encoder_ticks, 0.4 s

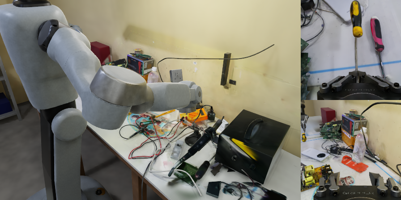R joints -101 8 41 106 56 5 -46, 396 -238 214, 39 83 -41, 91 -42 0, 59. L joints -35 -4 102 -76 -29 -26 70, 338 481 74, -4 -49 -87, -100 9 0, 5. Camera -217 -922 684, 54 68 -49, 78 -62 0
896,2137,2511,3260,2689,2105,1519,59,1655,1999,3211,1189,1721,1757,2848,5

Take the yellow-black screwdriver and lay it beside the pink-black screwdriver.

897,2137,2510,3259,2690,2105,1520,60,1814,1958,3149,1281,1710,1676,2790,0
